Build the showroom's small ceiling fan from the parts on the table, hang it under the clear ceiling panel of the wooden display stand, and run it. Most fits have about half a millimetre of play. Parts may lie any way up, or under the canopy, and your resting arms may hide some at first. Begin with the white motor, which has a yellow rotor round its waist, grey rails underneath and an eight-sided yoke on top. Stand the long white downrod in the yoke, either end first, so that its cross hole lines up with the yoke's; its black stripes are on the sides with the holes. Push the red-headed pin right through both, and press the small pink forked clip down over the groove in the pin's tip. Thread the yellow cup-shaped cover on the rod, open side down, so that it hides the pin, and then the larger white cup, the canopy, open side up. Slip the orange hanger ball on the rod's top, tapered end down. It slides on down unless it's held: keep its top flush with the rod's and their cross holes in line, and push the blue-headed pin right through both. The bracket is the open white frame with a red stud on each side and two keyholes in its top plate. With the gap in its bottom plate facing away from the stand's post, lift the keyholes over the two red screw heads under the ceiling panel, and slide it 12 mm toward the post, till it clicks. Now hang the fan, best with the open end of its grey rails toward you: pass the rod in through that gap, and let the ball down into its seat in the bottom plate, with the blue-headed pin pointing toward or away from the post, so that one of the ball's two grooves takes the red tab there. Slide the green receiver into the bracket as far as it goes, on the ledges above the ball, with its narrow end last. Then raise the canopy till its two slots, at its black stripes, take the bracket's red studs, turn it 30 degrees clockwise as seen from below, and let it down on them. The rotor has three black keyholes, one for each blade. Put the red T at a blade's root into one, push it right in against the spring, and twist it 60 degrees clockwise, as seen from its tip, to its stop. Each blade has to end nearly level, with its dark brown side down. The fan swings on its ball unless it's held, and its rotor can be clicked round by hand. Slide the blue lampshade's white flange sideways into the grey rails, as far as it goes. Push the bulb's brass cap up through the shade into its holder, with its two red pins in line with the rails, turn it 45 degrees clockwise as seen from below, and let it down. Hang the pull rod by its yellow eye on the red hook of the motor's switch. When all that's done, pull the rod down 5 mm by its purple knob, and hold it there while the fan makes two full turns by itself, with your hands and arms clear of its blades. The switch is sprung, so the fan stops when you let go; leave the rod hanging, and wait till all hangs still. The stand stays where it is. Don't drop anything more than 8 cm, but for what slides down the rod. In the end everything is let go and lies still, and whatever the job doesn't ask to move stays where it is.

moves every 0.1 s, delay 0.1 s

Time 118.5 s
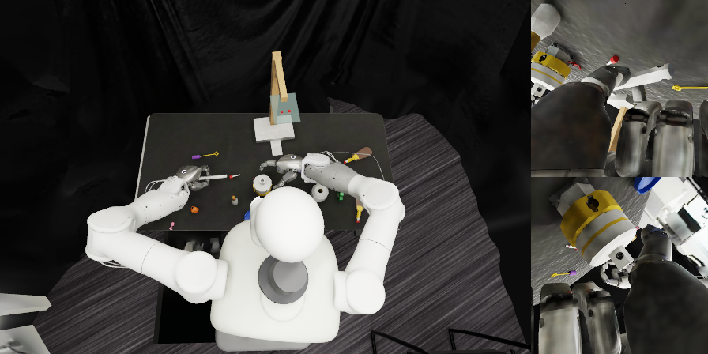C570 R509794359440571463553500415091e596719311 L446798360548586516488488599011e395706282

L622420503513506462493e513521518
L604414494511505463493e513523515
L579419488508503466493e512522512
L552435488506501474493e510518508
